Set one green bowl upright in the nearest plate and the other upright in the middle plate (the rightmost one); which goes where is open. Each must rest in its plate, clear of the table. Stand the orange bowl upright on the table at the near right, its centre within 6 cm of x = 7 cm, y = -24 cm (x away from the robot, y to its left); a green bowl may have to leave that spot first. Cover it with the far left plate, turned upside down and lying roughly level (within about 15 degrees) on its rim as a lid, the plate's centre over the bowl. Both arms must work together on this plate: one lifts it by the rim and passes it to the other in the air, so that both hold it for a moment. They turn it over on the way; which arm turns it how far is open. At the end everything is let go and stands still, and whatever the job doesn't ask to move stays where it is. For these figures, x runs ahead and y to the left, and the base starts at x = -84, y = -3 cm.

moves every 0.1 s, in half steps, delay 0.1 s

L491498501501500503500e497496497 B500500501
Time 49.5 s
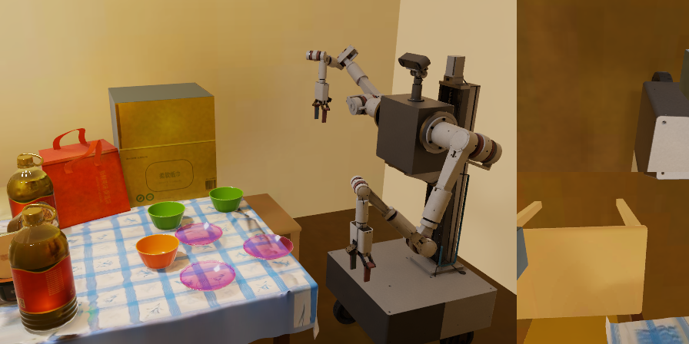C520 R577658852499600496531496405078e612594933 L586737622504600500465501594078e645714637 E500532

L467494510505502504500e489488490
L436484514509502510500e474476476
L409472520516500516500e465464467
L393458529521498518500e459452459
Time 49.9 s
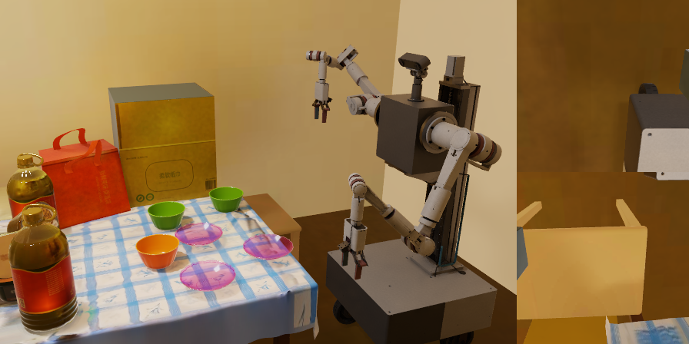C520 R577658852499600496531496405078e612594933 L570732625493599509465489593078e639707632 E500532

L382440536525496519500e453440452
L378424543529494520500e454432448
L381408546533492520500e457426447
L391394547538490517500e461422448
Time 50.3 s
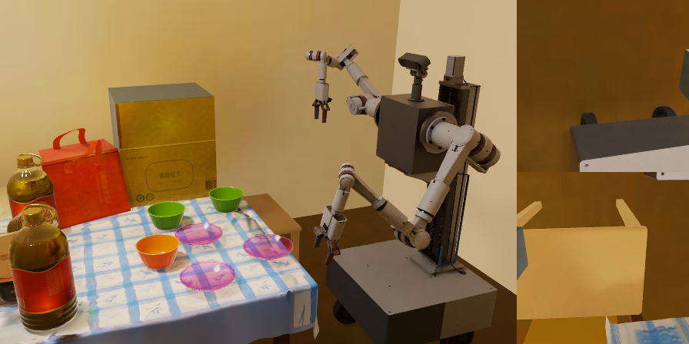C520 R577658852499600496531496405078e612594933 L547717634478593528465465587078e632696623 E500532

L402382547541488516500e466422452
L416380541540488514500e471424456
L431384534537488508500e477430463
L447396526532490507500e483440471
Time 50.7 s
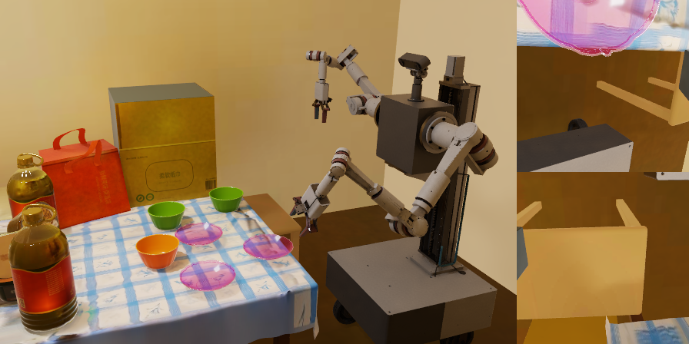C520 R577658852499600496531496405078e612594933 L528691643465578552463438569078e625681614 E500532

L462418519524492504500e488456479
L482454511515494501500e493476489
L494486506506498500500e499492497
L501504504
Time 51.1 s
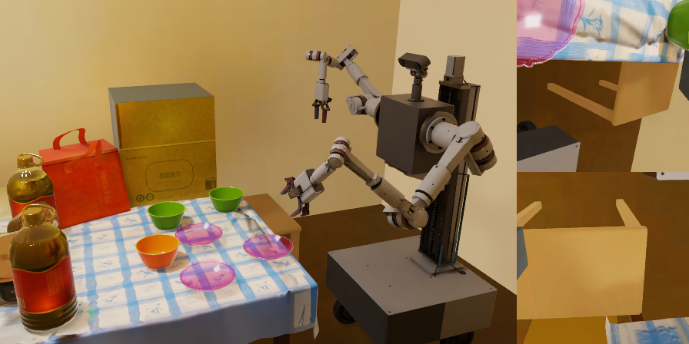C520 R577658852499600496531496405078e612594933 L523678645460570559463429560078e624673610 E500532

L502508505
L502508505
L502508505
L502506507
L501504504
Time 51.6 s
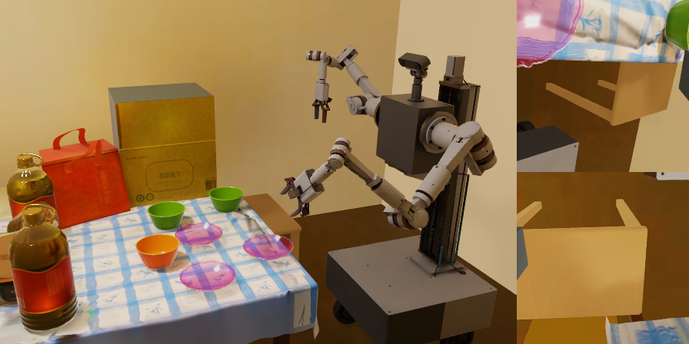C520 R577658852499600496531496405078e612594932 L523679644460570559462429559078e623673609 E500532

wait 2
B504503500
B508506500
B511509500
B514511500
B515512500
B516513500
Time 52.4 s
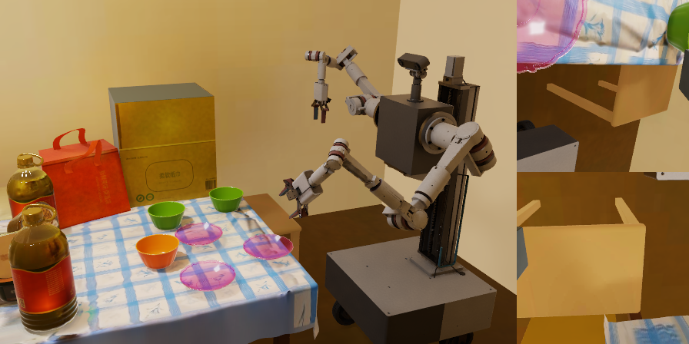C520 R575658849499600496531496405078e610594930 L521679642460570559462429559078e622674607 E500532

B516513500
B516513500
B516513500
B516512500
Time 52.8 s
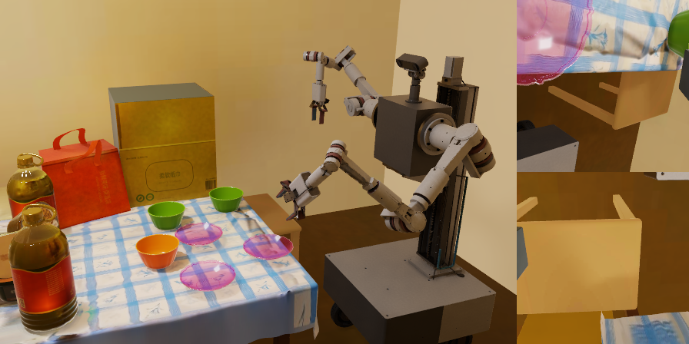C520 R572658845499600496531496405078e608594926 L518679637460570559462429559078e619674602 E500532

B516512500
B516512500
B516513500
B516513500
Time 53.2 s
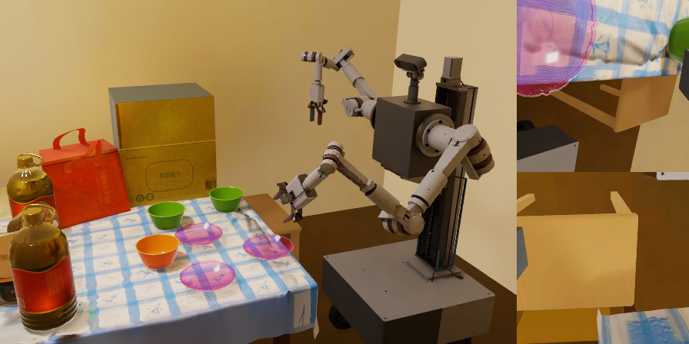C520 R569658841499600496531496405078e604594921 L515679633460570559462429559078e616674598 E500532

B516513500
B516513500
B515512500
B515512500
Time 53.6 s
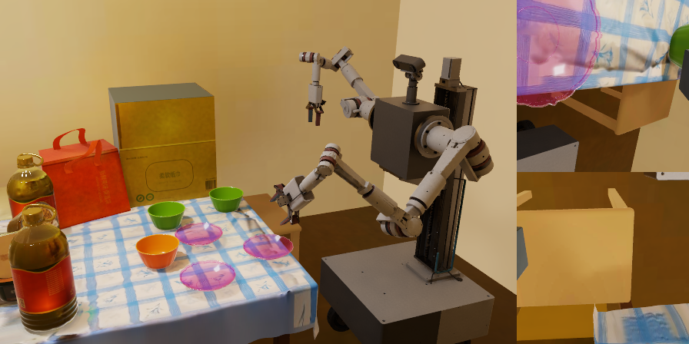C520 R567658837499600496531496405078e602594918 L513679629460570559462429559078e614674594 E500532

B515512500
B516513500
B516513500
B516513500
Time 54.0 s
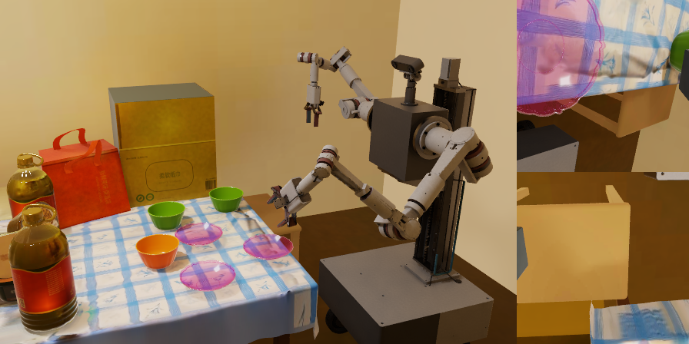C520 R564658833499600496531496405078e600594913 L510679625460570559462429559078e611674590 E500532

B516513500
B516512500
B516512500
B516512500
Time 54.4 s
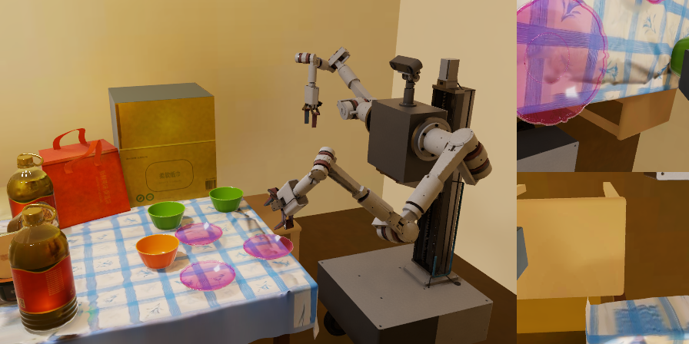C520 R561658828499600496531496405078e597594909 L507679621460570559462429559078e608674586 E500532

B516513500
B516513500
B516513500
B516513500
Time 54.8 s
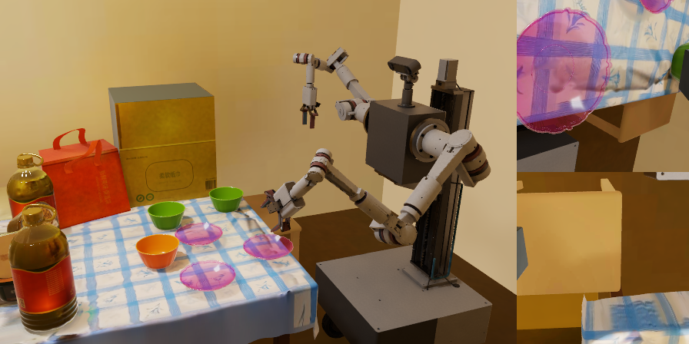C520 R559658824499600496531496405078e594594905 L504679616460570559462429559078e605674581 E500532

B516512500
B515512500
B515512500
B515513500
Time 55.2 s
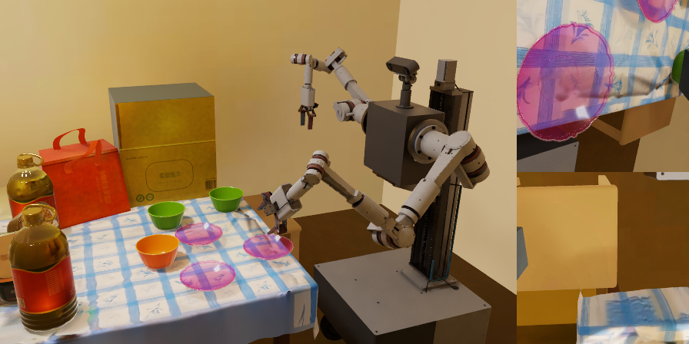C520 R556658820499600496531496405078e591594901 L502679612460570559462429559078e603674577 E500532

B516513500
B516513500
B516513500
B516512500
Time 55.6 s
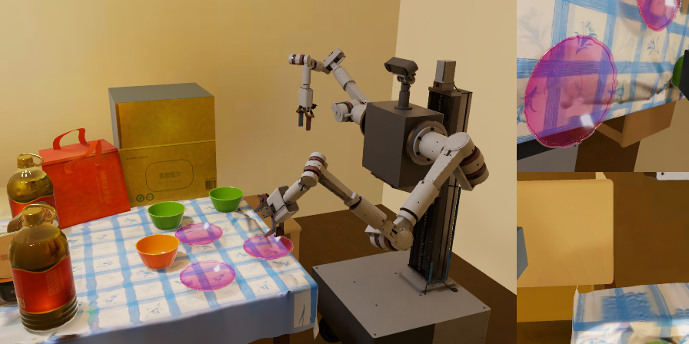C520 R553658816499600496531496405078e589594897 L499679608460570559462429559078e600674573 E500532

B516512500
B516512500
B516513500
B516513500
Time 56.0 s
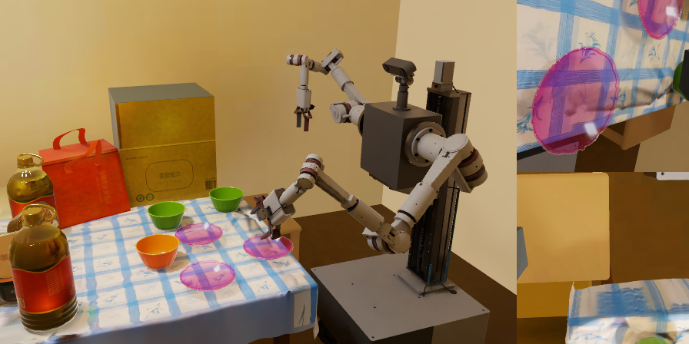C520 R550658812499600496531496405078e586594892 L496679604460570559462429559078e597674569 E500532

B516513500
B516513500
B516512500
B516512500
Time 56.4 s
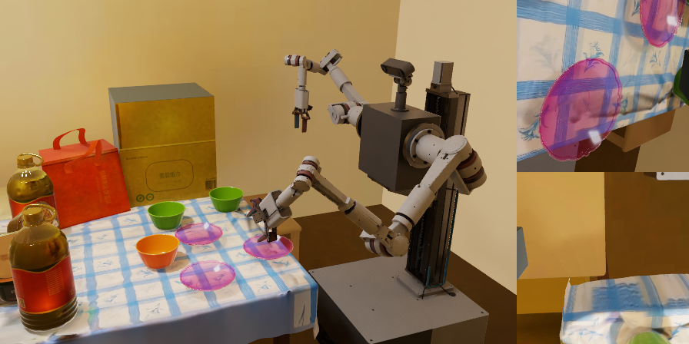C520 R547658807499600496531496405078e583594888 L493679599460570559462429559078e594674564 E500532

B515512500
B515513500
B515513500
B516513500
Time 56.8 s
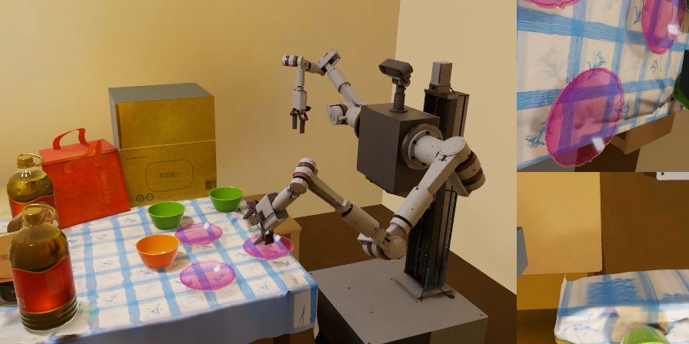C520 R545658803499600496531496405078e580594884 L491679595460570559462429559078e592674561 E500532

B516513500
B516512500
B516512500
B516512500
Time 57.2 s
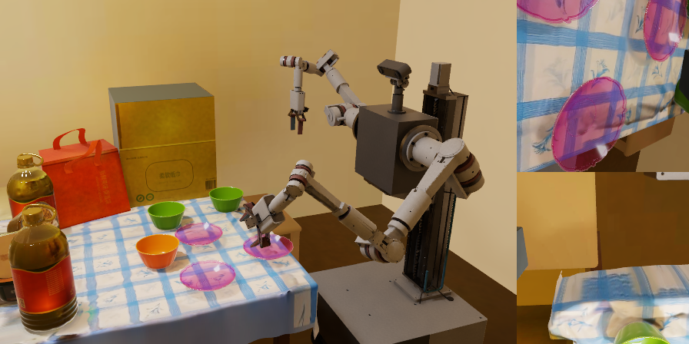C520 R542658799499600496531496405078e578594880 L488679591460570559462429559078e589674556 E500532

B516512500
B516513500
B516513500
B516513500
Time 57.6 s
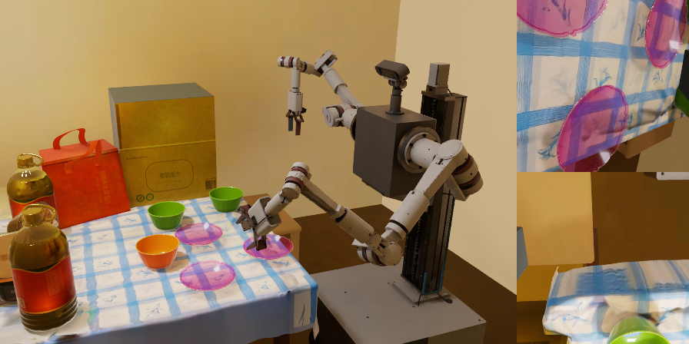C520 R540658795499600496531496405078e575594876 L485679587460570559462429559078e586674552 E500532

B516513500
B516513500
B516512500
B516512500
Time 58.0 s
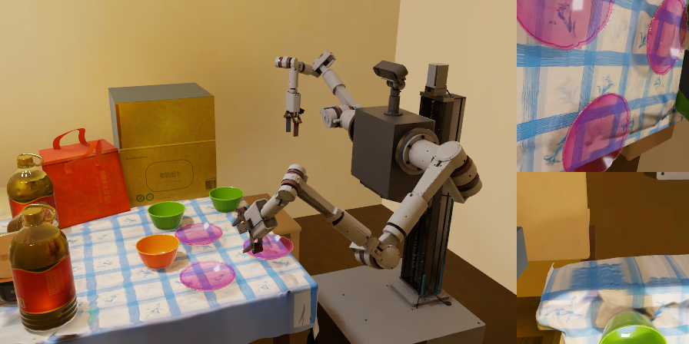C520 R537658791499600496531496405078e572594871 L483679583460570559462429559078e584674548 E500532

B516512500
B515513500
B511510500
B508507500
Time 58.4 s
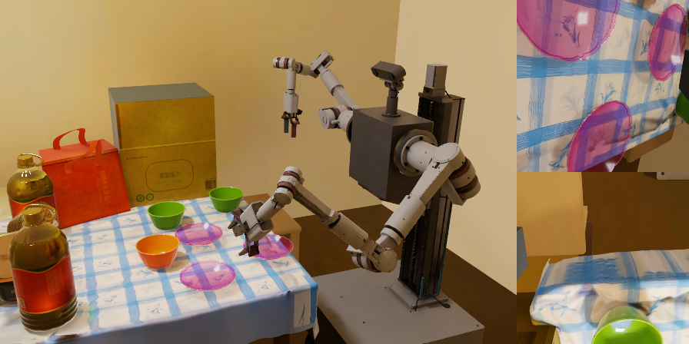C520 R534658787499600496531496405078e570594868 L480679579460570559462429559078e581674544 E500532

B504504500
hold
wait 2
R491504495500504500500e496498499
R467512485497516501500e487490494
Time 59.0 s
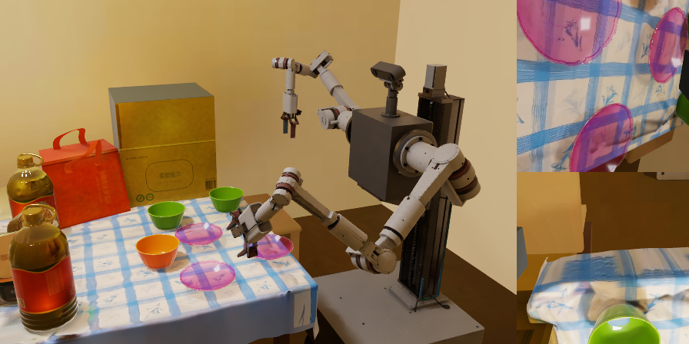C520 R532659785499600495528496404078e567593865 L480679578460570559462429559078e581674543 E500532

R438526472494530504500e477482486
R411542463492542506500e463476479
R393558461490550505500e450474472
R379574463490554505500e439476467
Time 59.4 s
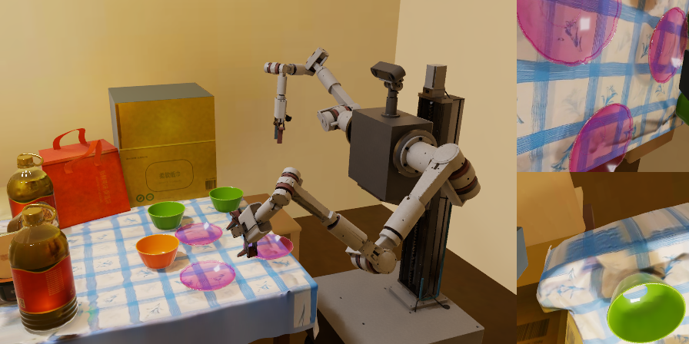C520 R515666777492599490500490401078e561590862 L479679578460570559462429559078e581674543 E500532

R376586466491554508500e431478462
R381594470491552508500e427486460
R394598477490546505500e427494460
R409596482490538505500e433500462
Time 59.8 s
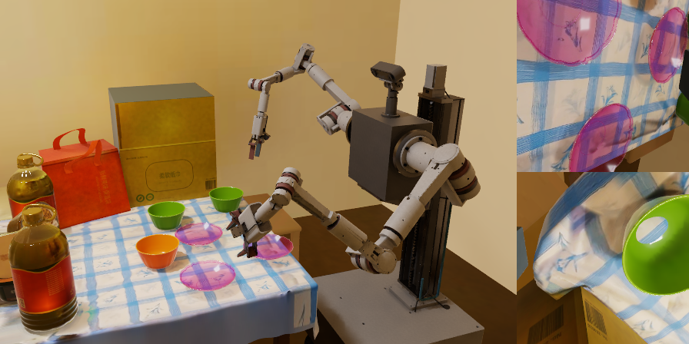C520 R488684770481597486463480409078e548587855 L479679578460570559462429559078e581674543 E500532

R430586489492530504500e443506468
R452568492495522502500e455508476
R474542495497512501500e474506485
R492516497e489502494
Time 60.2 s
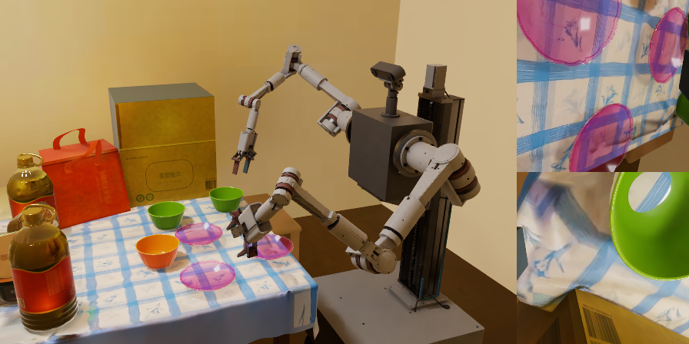C520 R477698768476596486449475418078e538587849 L480679578460570559462429559078e581674543 E500532

hold
hold
hold
hold
R497512497498500499464
